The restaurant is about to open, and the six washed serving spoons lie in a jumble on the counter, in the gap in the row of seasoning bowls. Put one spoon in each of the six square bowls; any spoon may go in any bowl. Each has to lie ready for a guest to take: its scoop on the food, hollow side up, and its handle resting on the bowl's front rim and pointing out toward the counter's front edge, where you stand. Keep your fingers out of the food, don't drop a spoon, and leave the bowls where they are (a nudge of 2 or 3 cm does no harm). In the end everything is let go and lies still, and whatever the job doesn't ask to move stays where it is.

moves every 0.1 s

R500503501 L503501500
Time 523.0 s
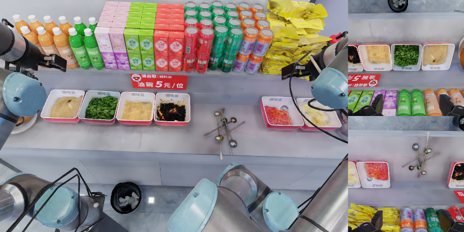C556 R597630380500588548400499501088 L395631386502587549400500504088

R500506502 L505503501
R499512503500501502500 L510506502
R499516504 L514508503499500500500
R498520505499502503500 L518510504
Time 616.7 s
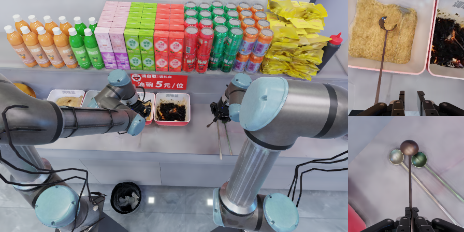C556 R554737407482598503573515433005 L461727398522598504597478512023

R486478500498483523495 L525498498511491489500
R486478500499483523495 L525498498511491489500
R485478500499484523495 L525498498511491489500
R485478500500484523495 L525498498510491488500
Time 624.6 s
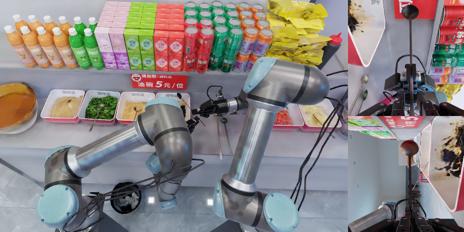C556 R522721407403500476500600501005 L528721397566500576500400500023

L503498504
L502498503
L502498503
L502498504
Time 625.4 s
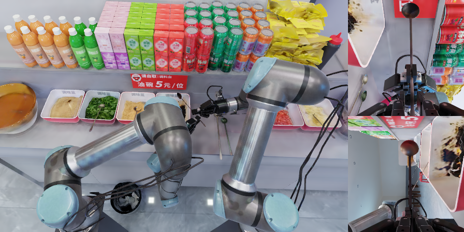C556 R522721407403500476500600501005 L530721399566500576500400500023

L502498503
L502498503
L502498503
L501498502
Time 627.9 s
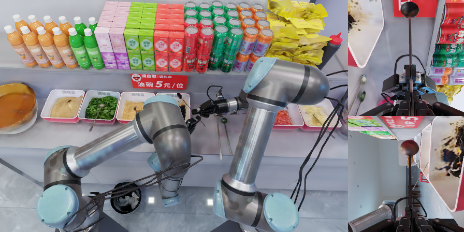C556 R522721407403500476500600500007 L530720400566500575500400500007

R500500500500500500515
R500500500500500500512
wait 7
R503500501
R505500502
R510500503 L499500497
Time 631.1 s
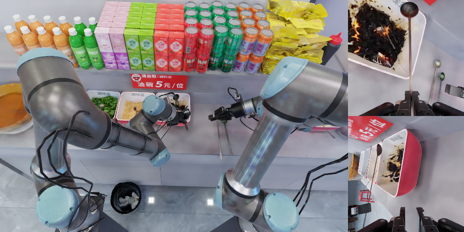C556 R546734406418557502556581516020 L512726397543586529583450524007

R522514497509508478500 L480502500481516522493
R522514496509508478500 L480502500480516521493
R522514496509508478500 L480502500480516521493
R522513496509508478500 L480502500479517520493
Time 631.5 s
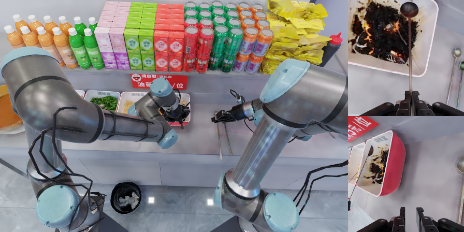C556 R552737405430570512571568517020 L508727397528595509594470518007

R522513496509507478500 L480502499479517519493
R521513496509507478500 L480504499478517519493
R521513496508507477500 L481504499478517518493
R521513496508507477500 L481505500480515516493
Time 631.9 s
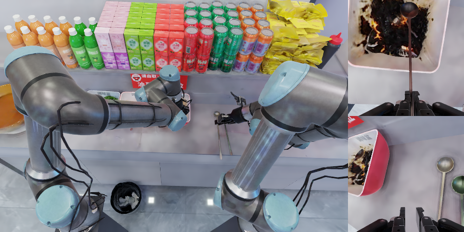C556 R557741404445581520584552517020 L503728397512599490599489508007

R521513497508507477500 L481506500481514514493
R521513497508507477500 L481509500486510510493
R520512497508507478500 L482512501491506506493
R516510497506505483500 L486511501495503503493
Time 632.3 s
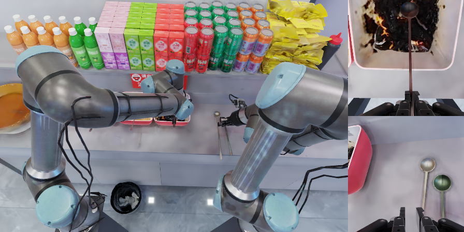C556 R562744403463588528593534514020 L499729397501597477600499499007

R514509496505505484500 L490511501497501502493
R513509497505504485500 L493510501
R513508497504504486500 L496510500
R513508497504504486500 L497508500
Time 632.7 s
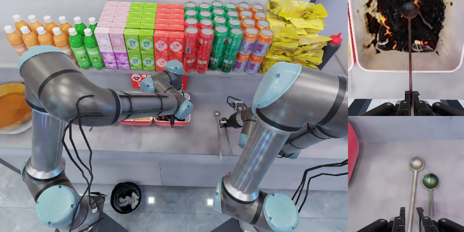C556 R565746403476591533597521512020 L497732397500597475600500498007

R512508497504504487500 L498507500
R511507497504503488500 L499505500
R510507497503503489500 L499504500
R507505497503502491500 L499503500
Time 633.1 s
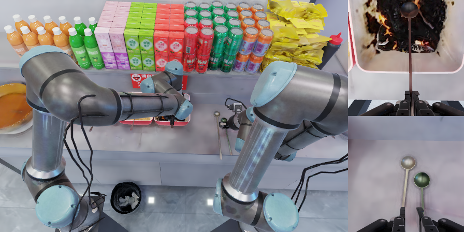C556 R568748402486592536599511509020 L497733397499597475600500498007

R506505498502502493500 L499503500
R506505498501502495500 L499502500
R506504498501501496500
R506504498501501496500
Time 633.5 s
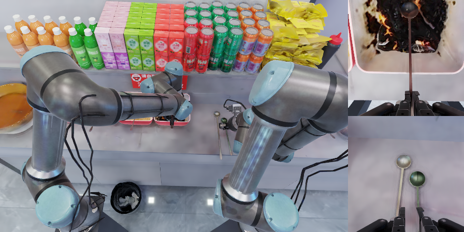C556 R570749402492592537600506508020 L497733397499597475600500498007

R505504498501501496500
R504504498501501497500
R504504498501501497500
R503503498
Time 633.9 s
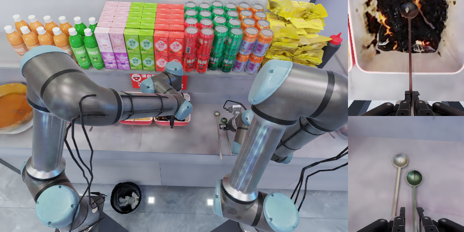C556 R571750401495592538600503507020 L496733397499597475600500499007

R503503498
R503503498500501498500
R503503498
R503503499500501497500
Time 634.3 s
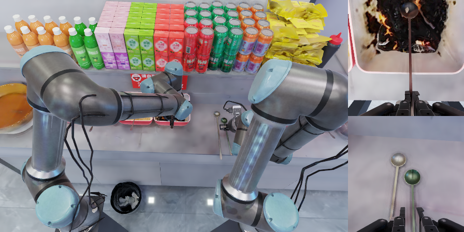C556 R572751401496592539600501507020 L496733397499597475600500499007

R503502499
R503502499
R503502499
R503502499
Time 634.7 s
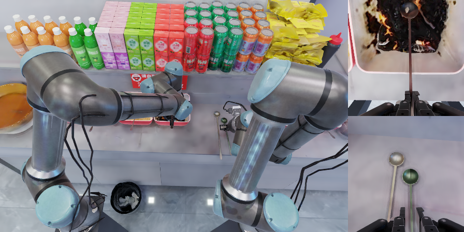C556 R573751401498592539600500506020 L496733397499597475600500499007

R503503498
R502502498
R502502499
hold
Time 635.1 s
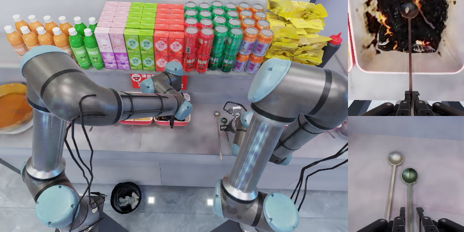C556 R573752401498592539600499506020 L496733397499597475600500499007

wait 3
R500503501
R500506502
R500511504
R500515507
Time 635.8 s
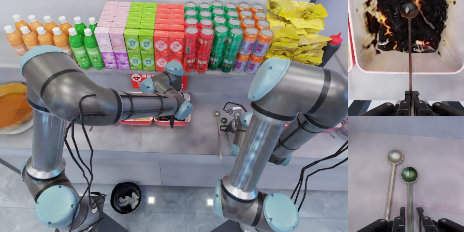C556 R574753401498592538600499506020 L496733397499597475600500499007

R500518509
R499519509
R499519509
R499517508 L500501500
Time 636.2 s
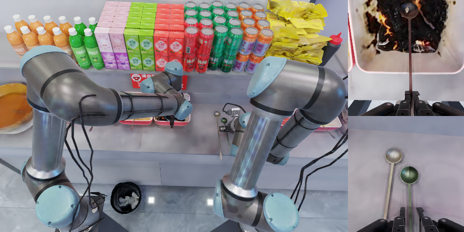C556 R574758403498592538600499506020 L497733397499597475600500499007

R499514507 L500502501501501499493
R499512506 L501504501
R499509505 L501505501
R499507504 L500505500
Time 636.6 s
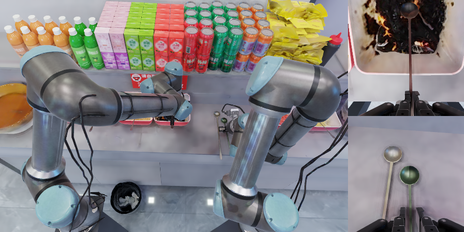C556 R574761404498592538600499506020 L497733398500597476600499498007

R499505503 L500506500
R499503502 L499506499
R499502502 L499506499
L499506499
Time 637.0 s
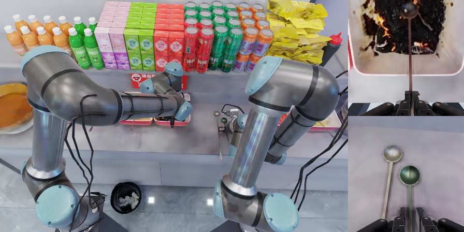C556 R574762405498592538600499506020 L497734398501597476600499498007

R500500501500500500480 L499505499500500501516
R500500501500500500480 L499504499500500501516
R500500501500500500480 L499503499500500501516
L498503499500500500516
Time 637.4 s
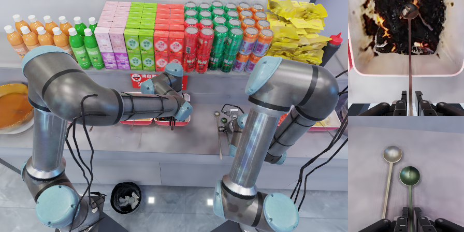C556 R574762405498592539600499506009 L497735398500597477600499498019

R500500500500500500488 L499503499500500500507
L499502499
hold
hold
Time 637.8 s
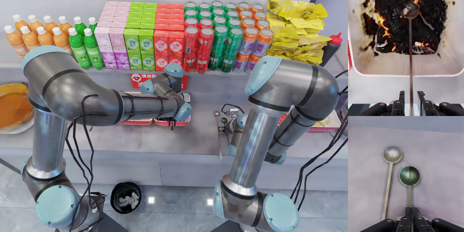C556 R573762405498592539600499506005 L497735398500597477600499498023

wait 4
R500497500 L500497501
R500495500 L500495501
R500489500 L500489503
R500483500 L500483504
R500479500 L501478505
R500479500 L500478505
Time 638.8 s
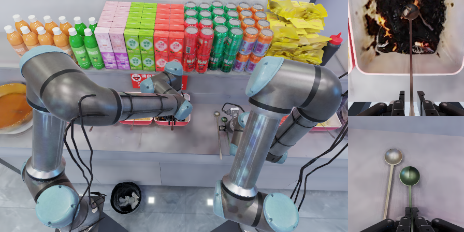C556 R573759405498592538600499506005 L497732398500597476600500498023

R500482500 L500482504
R500485501 L500487503
R500488501 L500491502
R500491501 L501493501
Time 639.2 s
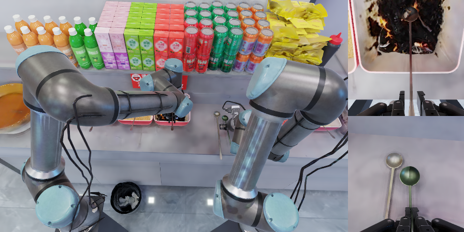C556 R573755405498592538600499506005 L497729399500597476600499498023

R500492501 L501494501
R500493500 L501495501
R500494500 L500496501
R500494500 L500497501
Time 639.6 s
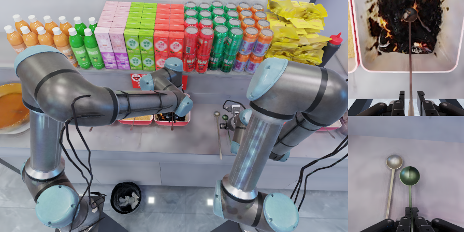C556 R573754405498592538600499506005 L497728399500597476600499498023

R500495500 L500498501
R500495501
R500495501
R500495501
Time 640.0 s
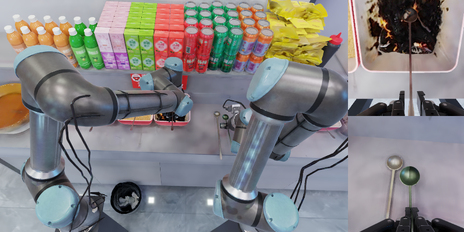C556 R573753405498592538600499506005 L497728399500597476600499498023

R500495501
R500495501
R500495501
R500495501
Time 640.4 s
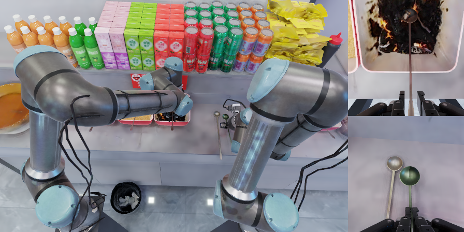C556 R573752405498592538600499506005 L497728399500597477600499498023

R500495501
R500496500
R500497500
hold
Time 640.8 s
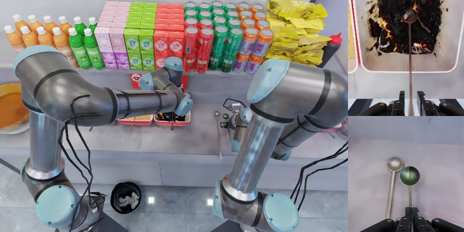C556 R573751405498592539600499506005 L497728399500597477600499498023

hold
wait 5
R502498501 L503500500
R504495501 L506500499
R507491502499500500496 L512501499
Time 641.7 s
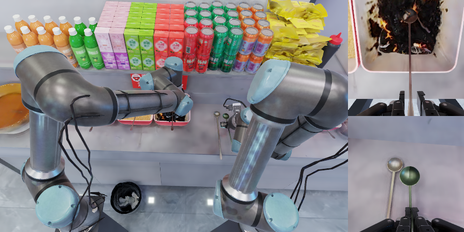C556 R574750405498592538600499506005 L497728399500597477600499498023

R510486502498500500496 L518502499501500500500
R512483503 L521504499
R513481503497500500496 L523504499502500501500
R514480503497501500496 L524504499
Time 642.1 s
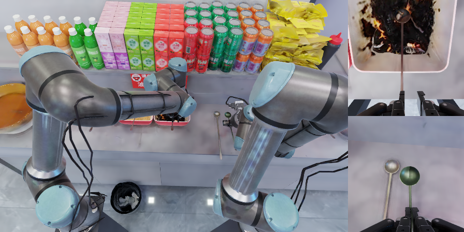C556 R576747405498593537600500506005 L502728399500597478600499498023

R514480503496501500496 L524504499503500501500
R515480503496501500496 L524506499
R516481503496501500496 L524507499503500500500
R516481503496501500496 L524508499503500500500
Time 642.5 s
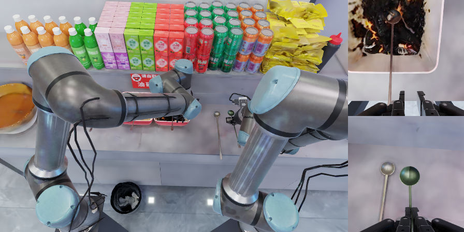C556 R579742405498594534600500505005 L507729399500598480600500498023

R517481503497501500496 L524508499503500500500
R517481504497501500496 L524509499503500500500
R517481504497500500496 L524509499503500500500
R516481504497500500496 L524509499503500500500
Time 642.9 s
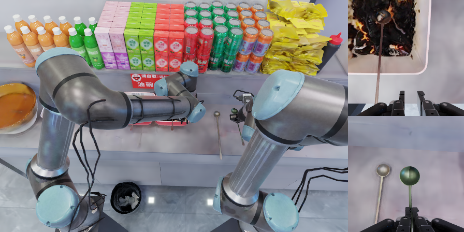C556 R583737406498595531600500505005 L513731398500598482600499498023

R517482504496500499496 L524509499503500500500
R518483504496501499496 L524510499503500500500
R520484504496501499496 L523510499503501500500
R521485504496501500496 L523510499503501500500
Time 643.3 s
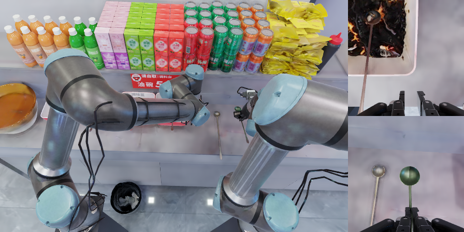C556 R587733407499596528600500504005 L519732398500599485600499498023

R521485504497501500496 L523511499503500500500
R521486504497501500496 L523510499503500501500
R521487504497501500496 L523511499503500501500
R522489504497501500496 L523511499503500501500
